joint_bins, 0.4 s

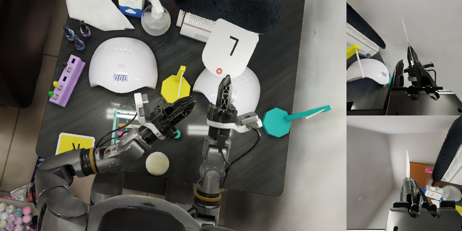R joints -2 1 4 -26 87 -2 1, 337 -127 245, 93 9 36, 36 -2 -93, 3. L joints -26 31 -60 -22 -83 -27 7, 280 -58 211, 71 -65 26, -51 -23 83, 20. Camera 146 30 859, 15 -9 -99, 17 -98 11

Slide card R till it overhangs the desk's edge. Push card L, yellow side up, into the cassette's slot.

128 127 128 128 128 128 128 0 128 108 130 128 129 118 139 66
